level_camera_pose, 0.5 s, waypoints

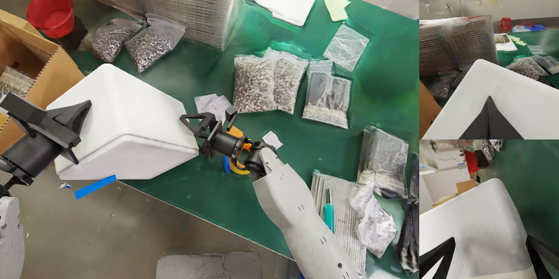R -28 627 207, -86 23 45, 13 96 -24, 90. L -205 421 177, 48 28 83, 86 3 -51, 0. Camera 765, 5 96 27, 100 -5 0
R493657302414523545513596476090 L449605294548528583586503449000

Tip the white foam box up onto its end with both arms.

R492666302413521545513597479090 L453608295551528581584502446000
